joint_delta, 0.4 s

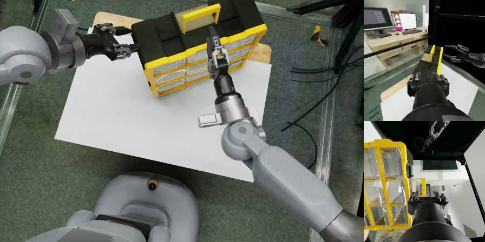R joints -15 32 -59 106 -18 -25 29, 597 -130 388, 90 43 3, -2 -3 100, 59. L joints -16 -31 67 -113 -94 29 -18, 556 62 376, 59 -50 -63, -65 -76 0, 50. Camera 239 -124 1014, 18 3 -98, 20 -98 1

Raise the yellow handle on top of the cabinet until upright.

R514465509547503493486501 L480531495470488513503500
